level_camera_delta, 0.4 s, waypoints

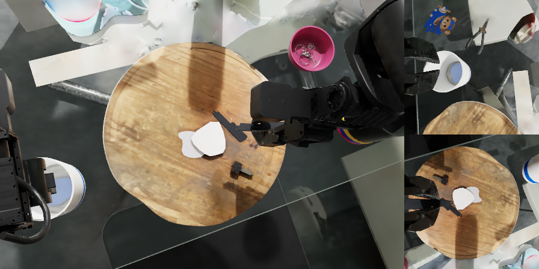R 211 731 109, -29 96 1, 5 0 100, 14. L -160 670 -3, -10 100 -2, 97 10 21, 14. Camera 867, 15 98 12, 99 -15 0

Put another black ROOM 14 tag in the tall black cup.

R639447520502481482486 L500500500
